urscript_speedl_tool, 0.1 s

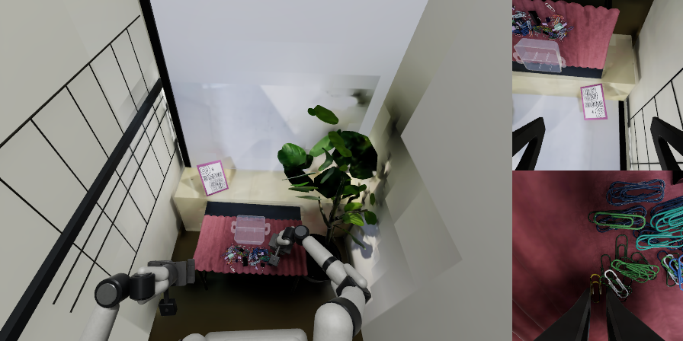R 126 1161 528, 0 100 1, -91 0 42, 12. L -240 812 315, 2 83 56, -100 4 -4, 89. Camera 1173, 1 74 67, 100 -1 0

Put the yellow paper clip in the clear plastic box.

speedl(in_tool([-0.004, -0.008, 0.005, 0.04, 0.02, 0.01]), a=5) # right
rq_move(250) # right
speedl(in_tool([0.000, 0.000, 0.000, 0.00, 0.00, 0.00]), a=5) # left
rq_move(3) # left
